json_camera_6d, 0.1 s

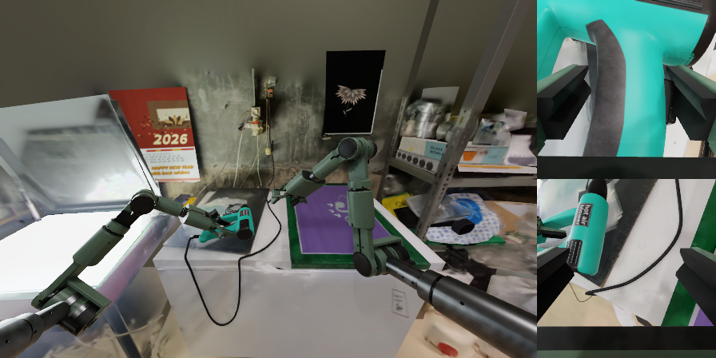R 53 96 673, -46 53 71, 88 19 43, 75. L -168 215 729, 71 46 53, 40 36 -84, 56. Base. Camera 555, 0 -92 -39
{"right": {"position": [0.053, 0.096, 0.673], "rotation": [-0.093, -0.830, 0.550, 0.881, 0.189, 0.434], "gripper": 0.075}, "left": {"position": [-0.168, 0.215, 0.729], "rotation": [0.581, -0.811, -0.063, 0.404, 0.355, -0.843], "gripper": 0.056}, "base": [0.000, 0.000, 0.000]}

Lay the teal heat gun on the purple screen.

{"right": {"position": [0.053, 0.096, 0.673], "rotation": [-0.093, -0.830, 0.550, 0.881, 0.189, 0.434], "gripper": 0.075}, "left": {"position": [-0.144, 0.213, 0.721], "rotation": [0.585, -0.811, -0.027, 0.430, 0.338, -0.837], "gripper": 0.015}, "base": [0.000, 0.000, 0.001]}
